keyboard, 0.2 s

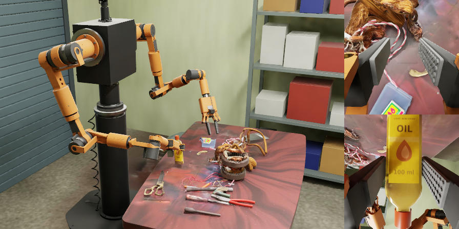R 28 843 1805, 31 52 79, -95 13 28, 42. L 220 810 1948, 18 84 -52, -94 0 -33, 37. Camera 939, 0 34 94, 100 0 0

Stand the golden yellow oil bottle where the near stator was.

R> d2 r2 w31 i6 e3 j4 x10
